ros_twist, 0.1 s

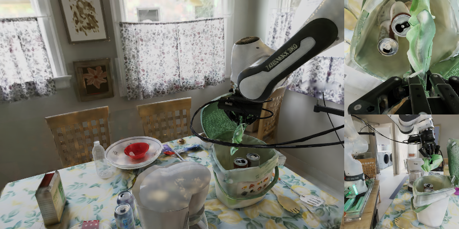R 490 -195 334, 12 -26 -96, 97 22 7, 11. Camera 169 551 710, 62 -69 -37, -76 -65 -7

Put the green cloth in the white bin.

twist: {linear: {x: 0.010, y: -0.060, z: -0.028}, angular: {x: -0.04, y: -0.05, z: -0.39}}
gripper: {position: 0.000}
